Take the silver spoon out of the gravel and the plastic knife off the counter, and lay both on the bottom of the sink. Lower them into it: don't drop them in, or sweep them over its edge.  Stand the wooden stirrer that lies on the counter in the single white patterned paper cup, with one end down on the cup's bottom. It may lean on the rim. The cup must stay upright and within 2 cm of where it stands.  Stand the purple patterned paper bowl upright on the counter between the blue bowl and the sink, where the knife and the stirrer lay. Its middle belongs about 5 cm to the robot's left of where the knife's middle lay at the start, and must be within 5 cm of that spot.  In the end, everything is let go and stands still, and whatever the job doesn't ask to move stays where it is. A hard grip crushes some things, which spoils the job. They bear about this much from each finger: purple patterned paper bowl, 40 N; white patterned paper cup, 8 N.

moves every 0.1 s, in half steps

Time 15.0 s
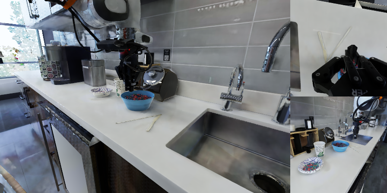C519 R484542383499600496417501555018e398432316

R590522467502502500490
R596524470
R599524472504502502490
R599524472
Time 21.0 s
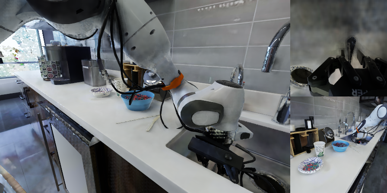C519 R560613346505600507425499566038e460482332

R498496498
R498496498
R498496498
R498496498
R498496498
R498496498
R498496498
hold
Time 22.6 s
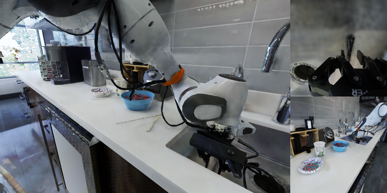C519 R561606346505600508425499566038e459478331

R494400498494492500500
R490398497494490500500
R490400497492490500500
R490404495492490502500
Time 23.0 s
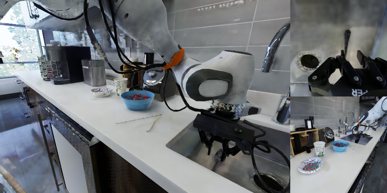C519 R561590347504600508423498563038e454470330

R488406495492490502500
R488408497492490500500
R480410501492490500500
R472412506492488500500
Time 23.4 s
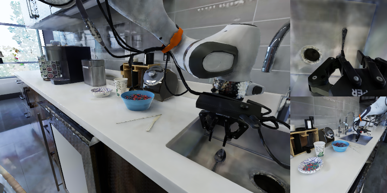C519 R560576347503600507420498560038e449463329

R455420513492488500494
R443428519490488501494
R427446524490488501500
R418460529490490501500
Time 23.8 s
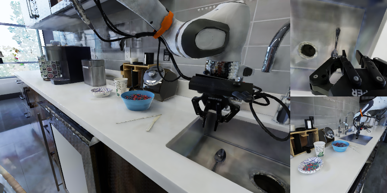C519 R552565352501600506416498555032e442455329

R410478531492492498500
R408490531492494498500
R410498531492494496500
R416504533492496494500
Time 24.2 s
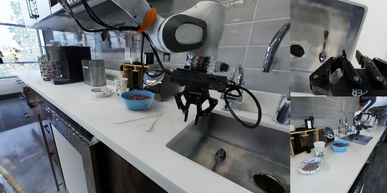C519 R538564357497600504413496550032e434448329

R418506535494496492500
R420506539494496492500
R420504539494496492500
R424502538493498490500
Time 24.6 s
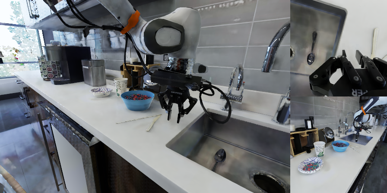C519 R526565363496600502412495547032e428444329

R449500527495500490500
R457500524497500490500
R465498520497500490500
R471500520495500490500
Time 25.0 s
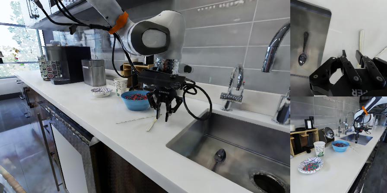C519 R515566367495600502411495545032e423441328

R477498519495500490500
R483498519497500490500
R489498519497502488500
R495498514497502488500
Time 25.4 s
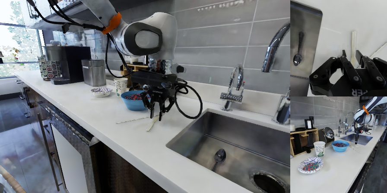C519 R509567369495600501410495543032e420439327

R497496514497502490500
R499496514497502490500
R501496514497502490500
R501496516497502490500
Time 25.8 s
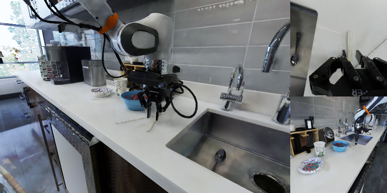C519 R506567370495600501410495542032e418439327

R505496514497502490500
R511496511497502488500
R515496509497504488500
R516496507497504490500
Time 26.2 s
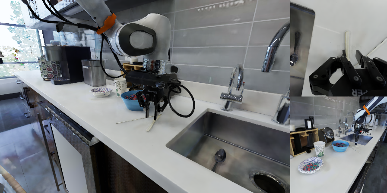C519 R505567371495600500409496542032e417438327

R518496507497504490500
R519496509497504490500
R514496507498502492500
R508498508
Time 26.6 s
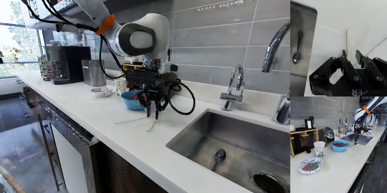C519 R507566372499600499410499543032e417438327

R506500504
hold
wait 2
R500514500500496500500
R498524500500494500500
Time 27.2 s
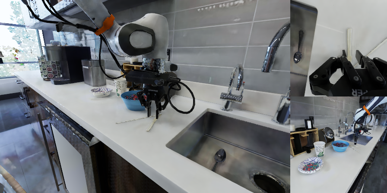C519 R507566372500600499410500543032e417438327

R496532502502492500500
R496532502500492500500
R498532502500492502500
R500530502500492502500
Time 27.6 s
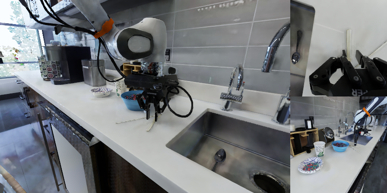C519 R506569372500600499409501542032e418439328

R502528502502492502500
R504530502502492502500
R504530502502492502500
R502526504502494502500
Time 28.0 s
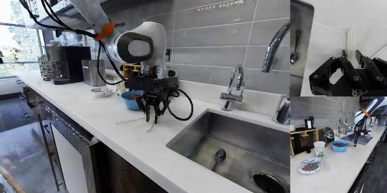C519 R506572372501600499409501541032e419439329

R502522504
R502516504
R502512502
R502512502
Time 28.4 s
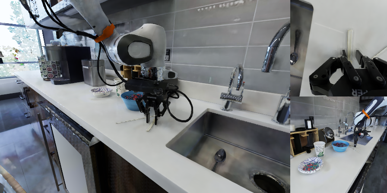C519 R506573372501600499409501541032e420440329

R502512502502496502468
R502510502502496502468
R502508502502498502472
R502508502502500502481
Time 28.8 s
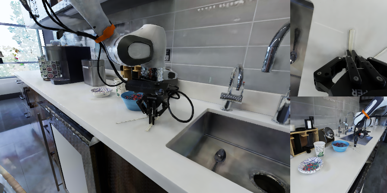C519 R506573372500600499408501539009e420440329

R502508500502500502491
R502508500500500502491
R502508500500500500491
R502508500
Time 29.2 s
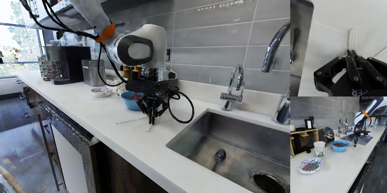C519 R506573372500600500408500539009e420440329

R502508500
R502508500
R502508500
R502508500
R502508500
R500508500
R500508500
R500508500
R500508500
R500508500
R500508500
R500508500
R500508500
R500508500
R500508500
R500508500
R504486498
R508466496
R525446487
R541428478498502502491
R556432465498506502491
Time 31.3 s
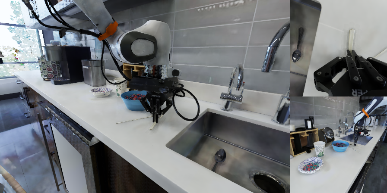C519 R511570371501600501408501540009e421440328

R566442456498508502491
R571460452498508504491
R575474452498508504491
R578484456498508504491
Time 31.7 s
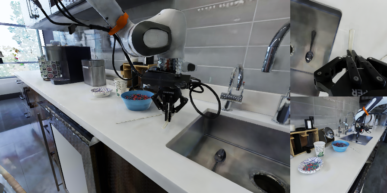C519 R522565363502600501410501543009e424441327

R580486457498508504491
R580486459498508506491
R582484461498508506491
R584482461498508504491
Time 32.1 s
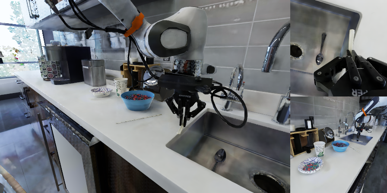C519 R532566356502600501412501547009e430445328

R584480461498508504491
R584480461498508504491
R584480461498508504491
R586482461498508504491
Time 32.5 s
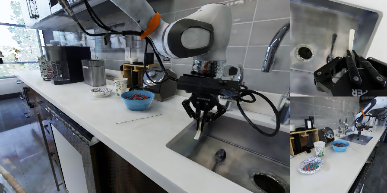C519 R546566348502600501414501551009e439451328

R586484461498508504491
R584492461498508504491
R584500461498508504491
R580514465498510504491
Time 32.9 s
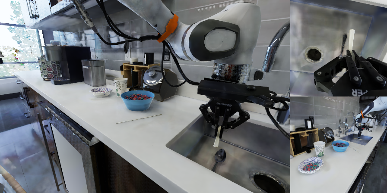C519 R558569341502600501416501555009e447459327

R576526468498510504491
R565542476498510504491
R553552483498510504491
R538560492498510504491
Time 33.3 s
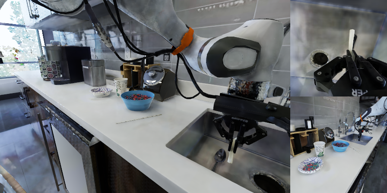C519 R566577336501600501419500558009e454468326

R528564498498512502491
R522564505498512500491
R521564509498512498491
R519564511498512498491
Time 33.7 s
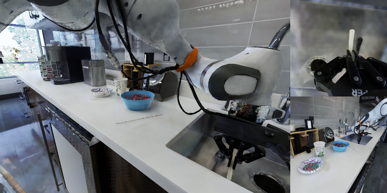C519 R567593335499600500421499561009e460478327

R517562511500514498491
R517536511500512498491
R519528509500512496491
R519520509500510496491
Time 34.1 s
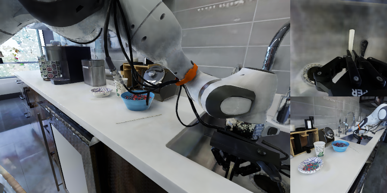C519 R567603335498600500423499563009e462484327

R517518511500510496491
R517512511500510498491
R517508513498508498491
R517502513498508498491
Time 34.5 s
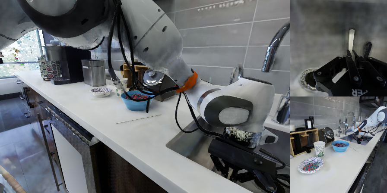C519 R567610335498600500424498565009e464488327

R517498513500506496491
R517496511500506496491
R517494511500506496491
R517494511500506498491
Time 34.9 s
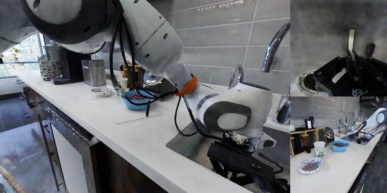C519 R568613335499600500424499565009e464490327

R515492511500506498491
R513492509
R511492509
R509492510
R509492510
